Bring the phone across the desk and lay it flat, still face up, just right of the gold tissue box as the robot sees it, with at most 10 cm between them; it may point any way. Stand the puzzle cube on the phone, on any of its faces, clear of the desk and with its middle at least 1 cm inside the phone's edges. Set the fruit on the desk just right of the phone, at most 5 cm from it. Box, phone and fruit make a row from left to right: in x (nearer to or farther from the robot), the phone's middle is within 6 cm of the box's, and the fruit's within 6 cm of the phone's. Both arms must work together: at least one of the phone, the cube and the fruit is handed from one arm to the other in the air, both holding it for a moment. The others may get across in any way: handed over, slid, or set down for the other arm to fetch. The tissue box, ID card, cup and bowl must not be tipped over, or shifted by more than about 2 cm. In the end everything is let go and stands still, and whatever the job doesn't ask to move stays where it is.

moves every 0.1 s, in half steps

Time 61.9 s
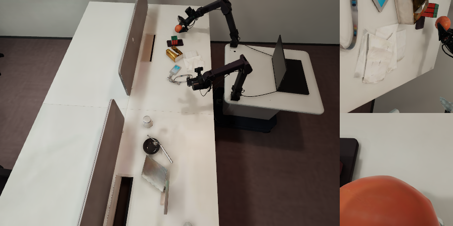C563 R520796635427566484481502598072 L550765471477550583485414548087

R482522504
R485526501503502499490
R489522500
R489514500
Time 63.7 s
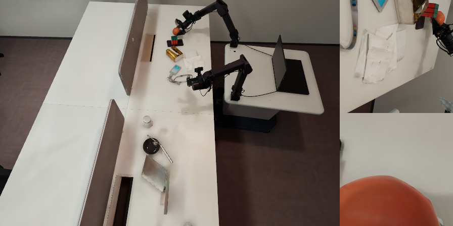C563 R515805636426566486482500598072 L550765471477550583485414548087

R503522499
R504518499
R504518499
R503518499
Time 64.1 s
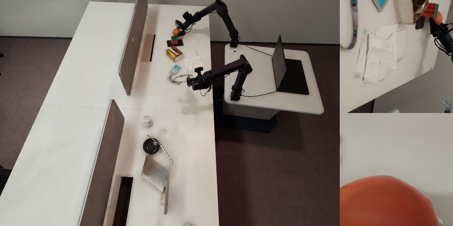C563 R515808636426566486482500598072 L550765471477550583485414548087

R503520499
R505520498
R505522498
R500500500500500500490
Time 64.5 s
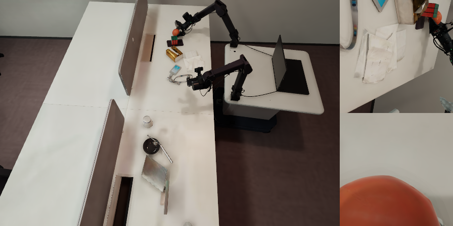C563 R514808636425565486481500598072 L550765471477550583485414548087

R500500500
R503504499
R503504499
R503504499500500500517
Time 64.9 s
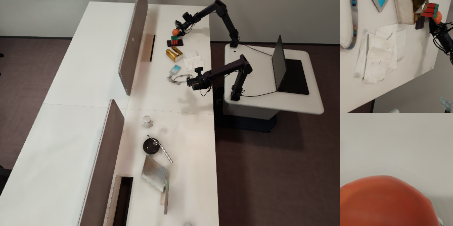C563 R514808636425565486481500598072 L550765471477550583485414548087

R503504499500500500517
R503504499500500500514
R503504499
hold
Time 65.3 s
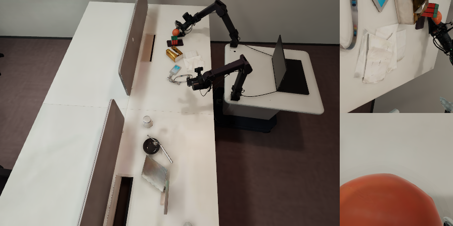C563 R515809636425565486481500598087 L550765471477550583485414548087

hold
hold
R516478503
R532458507
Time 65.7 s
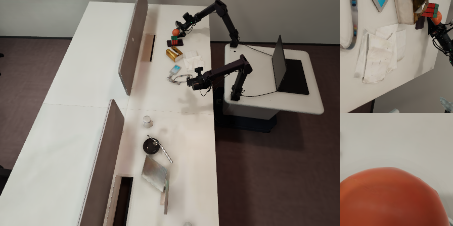C563 R517808635426566486482500598087 L550765471477550583485414548087

R540438508
R540432512
R544440509
R545444505
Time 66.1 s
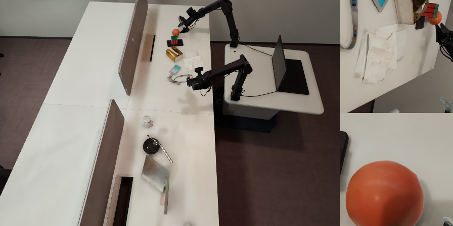C563 R524796638425565487483500598087 L550765471477550583485414548087

R537452502
R529462502
R518482498
R510492497
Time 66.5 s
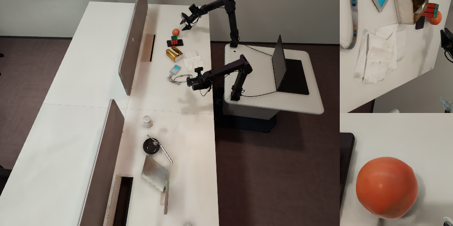C563 R528791638425565487483500598087 L550765471477550583485414548087

R505496498
R503494497
R503494497
R503494497
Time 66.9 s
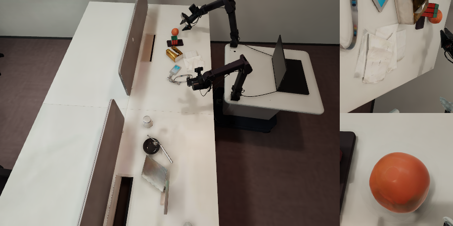C563 R528791638425565486482500598087 L550765471477550583485414548087

R503496499
hold
hold
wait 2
R485512514499500497500
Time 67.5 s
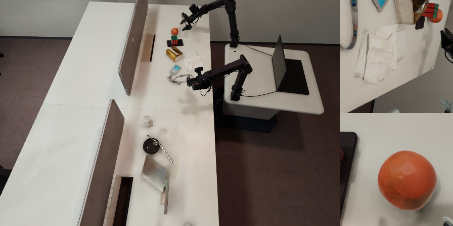C563 R528790638425565486481500598087 L550765471477550583485414548087

R469524527
R460538529499500496500
R462546518498502495500
R458546504
